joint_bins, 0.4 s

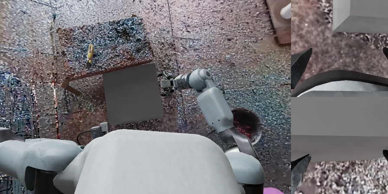R joints -55 63 2 88 -29 3 -66, 374 -41 137, 6 61 -79, 95 21 23, 101. L joints 54 -24 68 -127 -85 -26 -56, 103 192 142, 33 -7 -94, 26 -95 16, 101. Camera 109 14 1202, 18 1 -98, 7 -100 0

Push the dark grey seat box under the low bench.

134 134 123 122 127 130 125 255 135 128 120 128 129 130 128 255
